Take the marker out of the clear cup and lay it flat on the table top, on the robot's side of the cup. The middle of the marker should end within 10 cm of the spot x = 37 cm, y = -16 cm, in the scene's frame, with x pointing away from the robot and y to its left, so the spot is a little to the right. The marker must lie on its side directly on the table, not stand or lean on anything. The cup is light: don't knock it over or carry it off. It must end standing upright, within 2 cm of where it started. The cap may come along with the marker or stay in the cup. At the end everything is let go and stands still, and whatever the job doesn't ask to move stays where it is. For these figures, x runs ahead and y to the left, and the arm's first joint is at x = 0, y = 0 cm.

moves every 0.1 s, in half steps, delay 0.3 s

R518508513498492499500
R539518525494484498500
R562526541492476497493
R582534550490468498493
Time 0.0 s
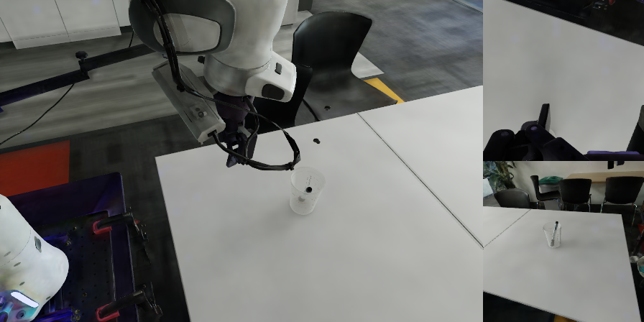C546 R487607363481597514447478582087e391501326

R594538551487466498495
R600540550485464497490
R602542549485464497489
R601540548485464497489
R601540548486464495488
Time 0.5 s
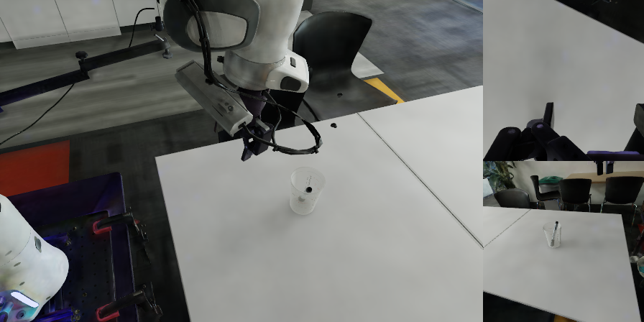C546 R495611370481598508436482575080e400502331

R603540547488464496490
R601540548488464496492
R602542546488464496487
R599544547486462495487
R597544546485464497487
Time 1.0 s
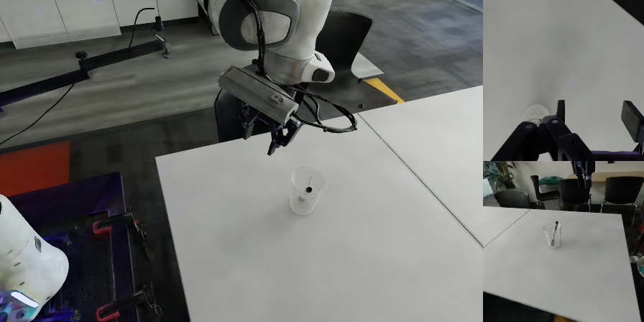C546 R509619379482598497422488561059e417507341

R597548546485464497485
R596550544487464498490
R594552543487464498492
R590556538487464498492
R588558534487464498492
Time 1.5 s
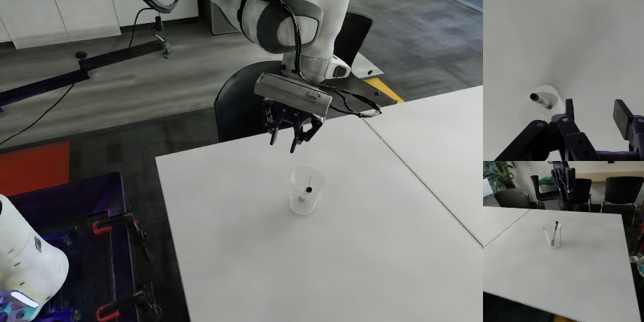C546 R524628387487598487411494544040e431515350

R580558531487466498495
R566542524488474499500
R553540515491478499500
R543534508491480499500
R535530502491480499500
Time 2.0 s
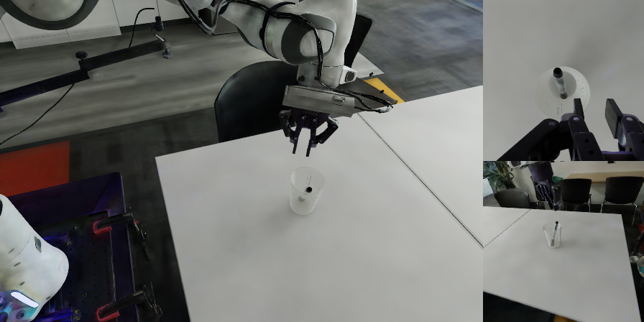C546 R536639393492597478403497526028e442527358

R532528503494482498500
R528524505494484498500
R528520505495486497500
R527516504495488497500
R525516505496488495500
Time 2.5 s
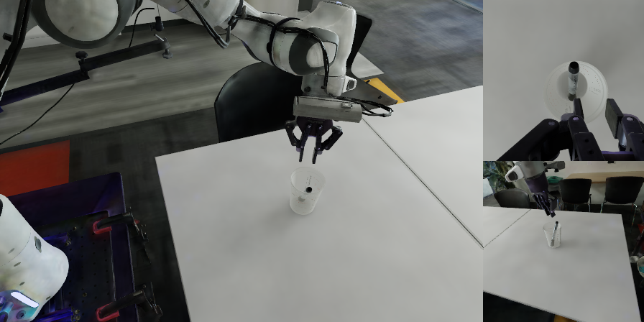C546 R540647394493596474401498516028e446533361

R527514504498488496500
R524514504498488496500
R522508503497490498500
R522502503497492498500
R519498504498494496500
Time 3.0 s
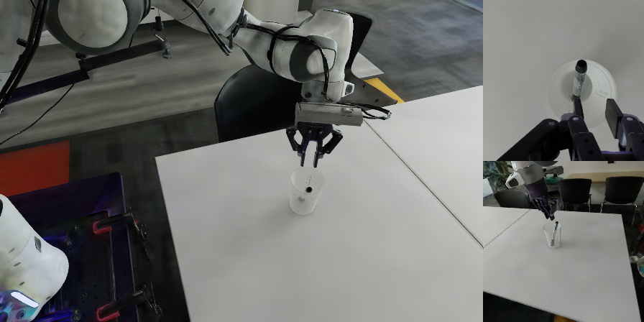C546 R542651394495596472401498511028e448536362

R519496504
R517496504
R517496504
R515498503
R510500502
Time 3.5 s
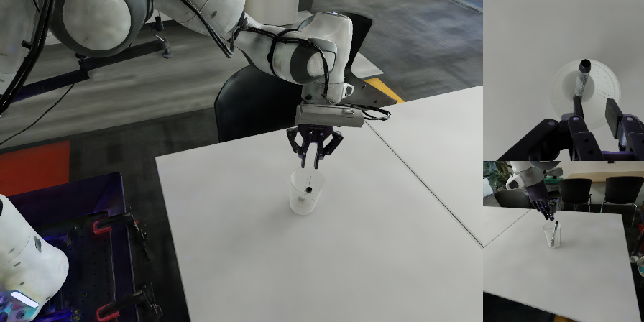C546 R543652394496596471400499510028e448537363

R507502500
hold
hold
hold
hold
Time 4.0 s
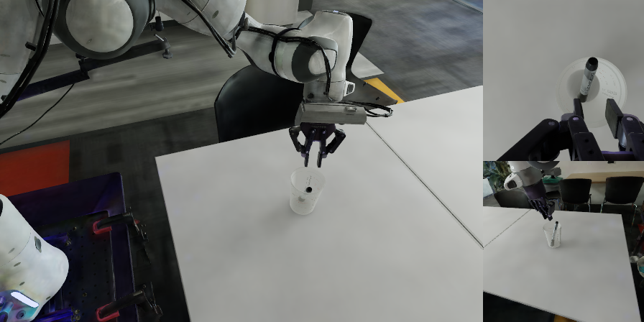C546 R545651395498596471400500508028e449538363

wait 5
R495512494
R491524489500502500500
R488546479500504500500
R484562474501506503500
R482570473501506503500
R484568474502506501500
R486560478502506501500
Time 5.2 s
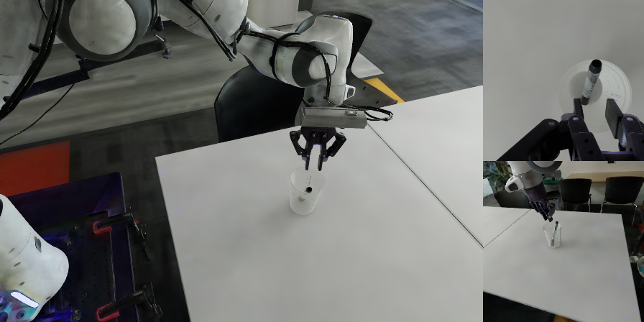C546 R545654393498596470400500508028e449539363

R486550481503506499500
R487540486503506499500
R488532489503506499500
R487524491502506501500
R488518492502506501500
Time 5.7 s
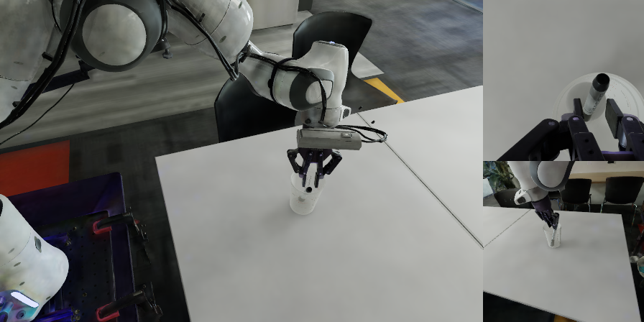C546 R544666389497595470400500508028e452543364

R487512494502506501500
R489508495503506499500
R491506496503506499500
R491504496503506499500
R489504495503506499500
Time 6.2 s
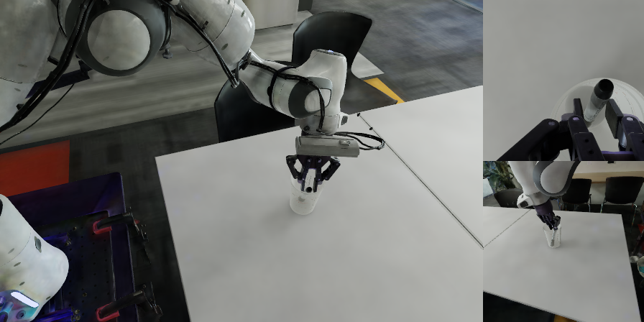C546 R544669388497595470400499508028e452544364

R489504495502506501500
R488502496500506500471
R490500500500506500471
R492496502502504501474
R493494503502502501483
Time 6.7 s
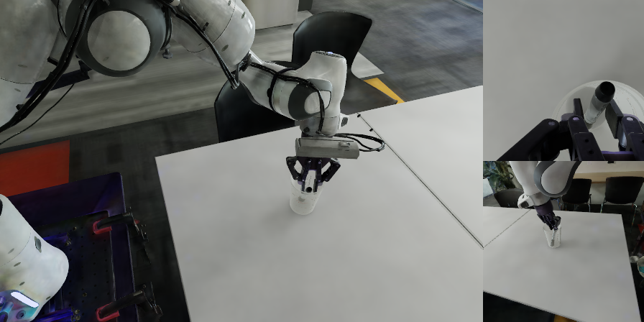C546 R544670387497595470400500509027e453544363

R495478504502500501484
R495462504502500501484
R494426501500500500484
R494396498
R491374496
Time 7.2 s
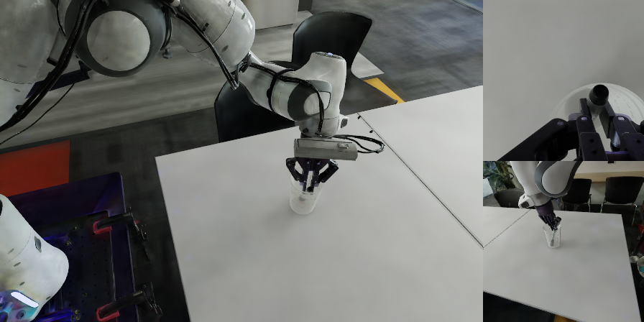C546 R543670388497596471401500511015e452543363

R487362494
R486362493
R483366493498498506490
R483408493498496506490
R485448494498494506490
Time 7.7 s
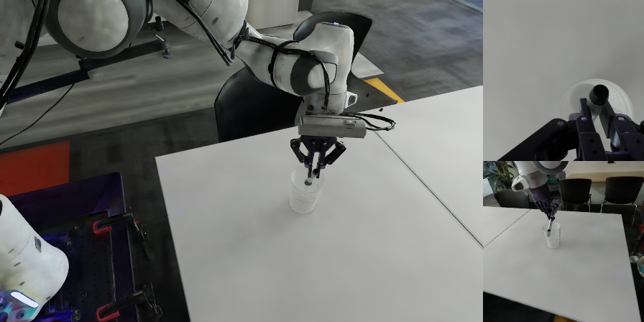C546 R545652389499596472401502512015e448536361

R485482494498494506490
R486500493497494508490
R489502495497494508490
R492498497498494506490
R497496498499496504490
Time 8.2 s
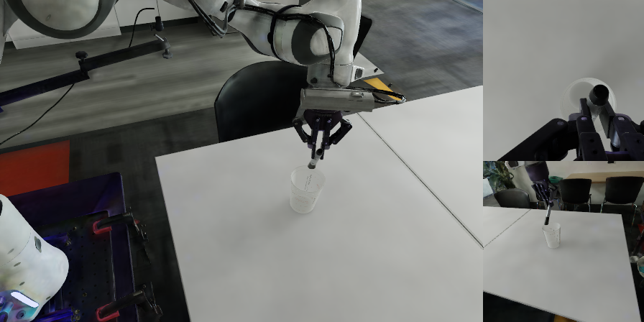C546 R544638388499596472401503513015e444529358

R497496501
R499496502
R501494503
R503494502
R503496502
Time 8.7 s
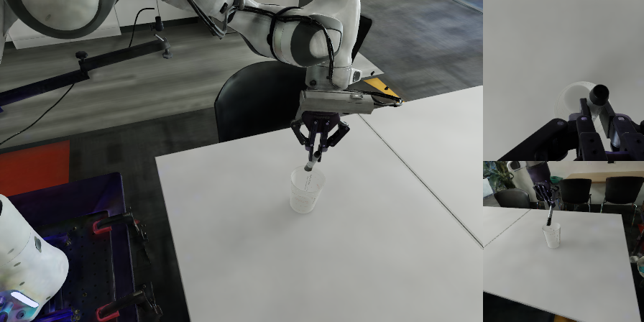C546 R542638387497596471401500511015e444529358

R503496502
hold
hold
hold
hold
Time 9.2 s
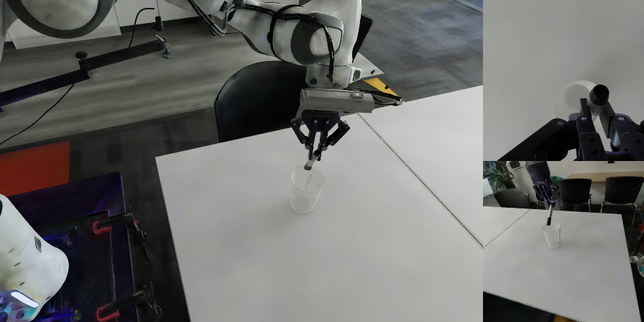C546 R542638388497596471401500511015e443529358

hold
R484504477508500498490
R468506456518500498490
R452508433528500498490
R436508417535500495490
R426508410538500495490
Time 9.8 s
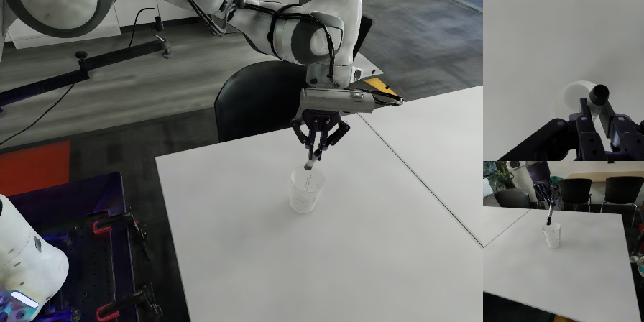C546 R542638387496596472401499511015e443528357

R431504431530500492490
R426506439530498492490
R422510444533498491490
R420516440535498492490
R434514444527498492490
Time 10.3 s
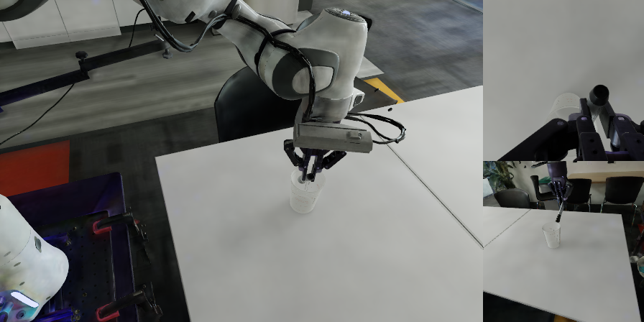C546 R536640373497599490401498512015e437519347

R436514438526500491490
R436518441528500491490
R432522436532500488490
R442518443524500490490
R441520437524500490490
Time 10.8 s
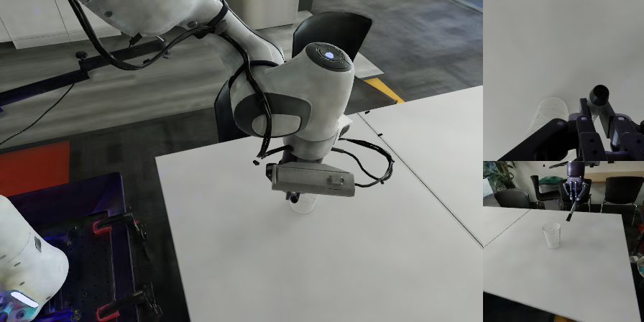C546 R526643362498600510401497511015e430512339

R440522439524500490490
R438528435528500491490
R448524442521500490490
R448530437521500490490
R446534441523500492490
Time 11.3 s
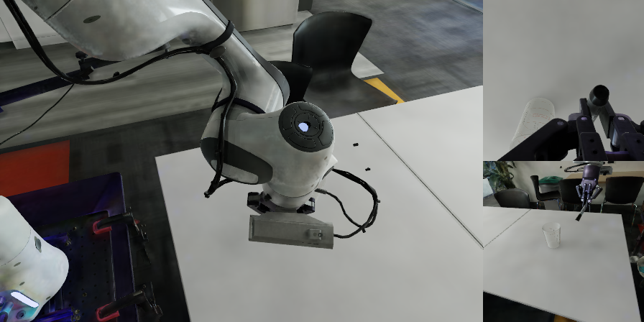C546 R517648352500595530401497511015e427510332

R438540438526500494490
R446536448522500496490
R449546447524500497490
R450556449526498498490
R447566444530498499490
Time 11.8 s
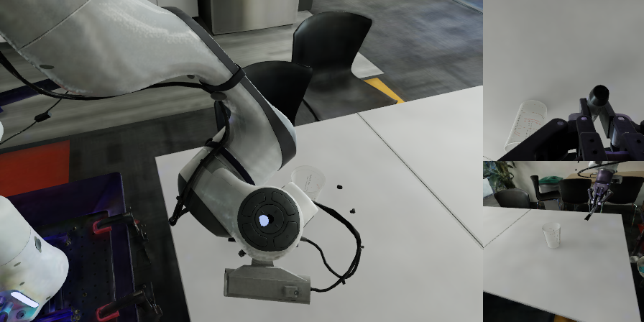C546 R509654341505589546401500511015e427510326

R455560449523500499490
R461566451526500498490
R468570456526500498490
R469576457528500498490
R472592456520500499490
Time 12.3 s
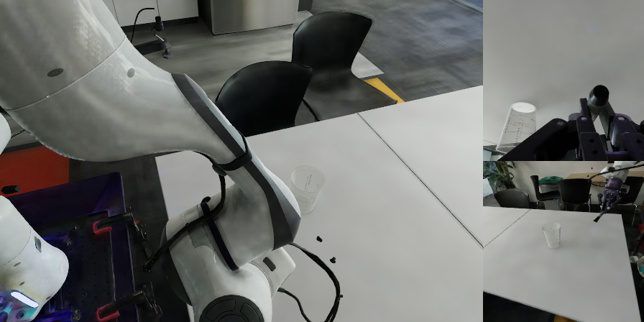C546 R500662332507580560401500511015e432514318

R474602457512500501490e557574421
R481582472506500502490e539560432
R487574486
R491572489
R494564491
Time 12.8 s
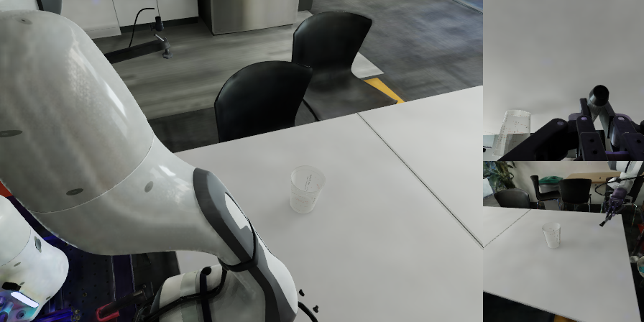C546 R495674324508571570401500511015e441522308

R495558494
R493542495
R492530494
R491520492496496499490
R490516493496494499490
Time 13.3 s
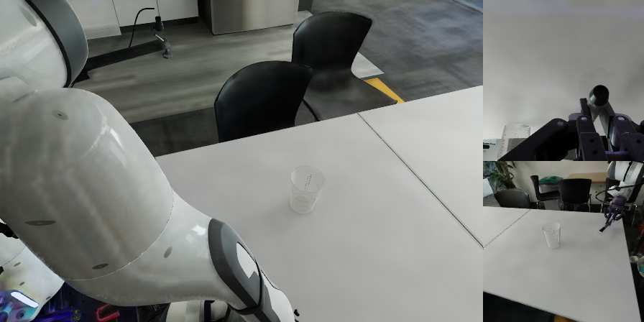C546 R494683323509569572401499513015e445530301

R488514492496494499490
R487514494494494501490
R489512495494496501518
R491508499497498501518
R493482500499498502534e477486484
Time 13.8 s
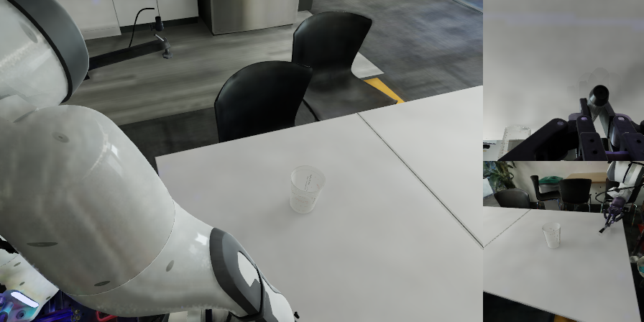C546 R494685322509570571401500512015e445531299

R494458498499500502527e464470489
R494420488501502503540
R490386476499504504533
R486360468499506504539
R481344467501506506531
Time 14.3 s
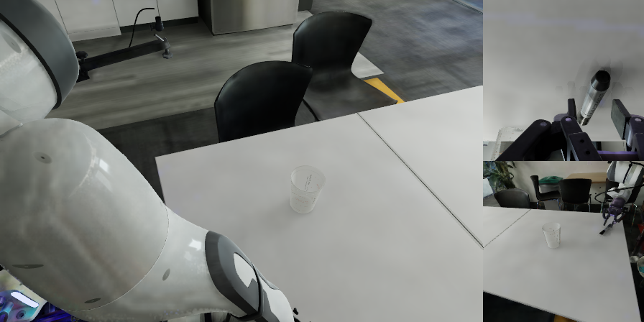C546 R494685322507570571400502509044e443531296

R478378480501504506522
R474416492502504508514
R474454506502504508505
R475476515503504509500
R478484514504504508500
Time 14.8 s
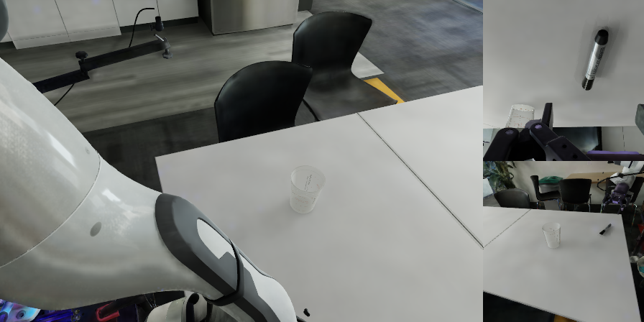C546 R496667314509571570400504509085e433521299

R482484512504504508500
R487482508503504507500
R494482505
R498486503
R501492503
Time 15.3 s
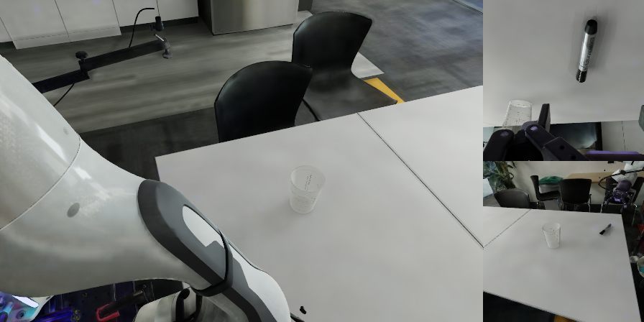C546 R493664315508571570400501510087e431518301

hold
hold
R501506498
R501506498
R501506498
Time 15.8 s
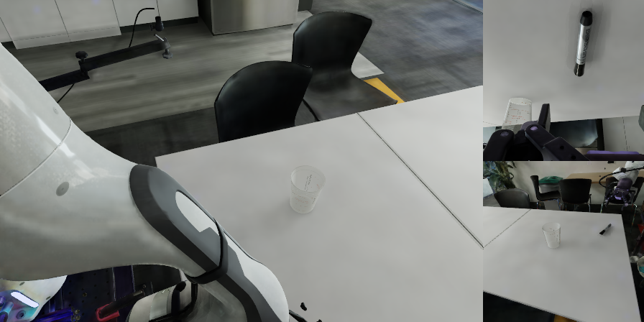C546 R492662316507571570401500511087e429516302

R503504499
R503504499
R503504499
R503504499
R503504499
R503504499
R503504499
R504504498
R504502498
R505502496
R505500496
R505500496
R504500498
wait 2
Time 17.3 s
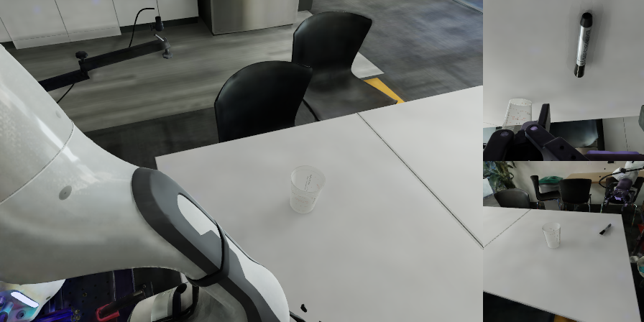C546 R492662316507571570401499511087e430517302

done
